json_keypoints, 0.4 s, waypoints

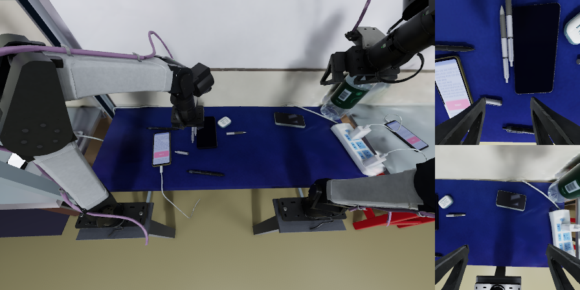R 274 -350 302, 44 2 -90, 3 -100 -1, 90. L 287 81 102, 18 1 -98, -1 -100 -1, 53. Camera -87 -1 563, 53 -3 -85, -3 -100 1
{"right": {"points": [221.0, -352.4, 409.9, 273.0, -295.1, 303.0, 275.8, -404.7, 301.9]}, "left": {"points": [264.6, 79.1, 219.7, 286.3, 44.1, 101.3, 287.3, 116.9, 102.3]}}

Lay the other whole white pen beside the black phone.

{"right": {"points": [220.9, -352.3, 410.0, 272.9, -295.0, 303.1, 275.7, -404.6, 302.0]}, "left": {"points": [256.8, 83.3, 235.7, 292.1, 48.6, 120.3, 290.0, 122.0, 121.0]}}
